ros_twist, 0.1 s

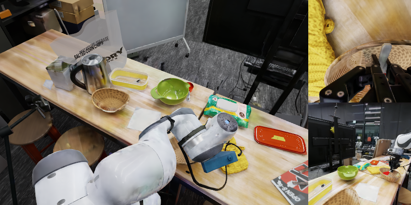R 336 -42 56, 8 24 -97, -93 37 2, 12. Camera -95 -254 860, 45 52 -73, 75 -66 0

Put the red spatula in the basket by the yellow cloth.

twist: {linear: {x: 0.002, y: 0.001, z: 0.005}, angular: {x: 0.00, y: 0.00, z: 0.00}}
gripper: {position: 0.024}
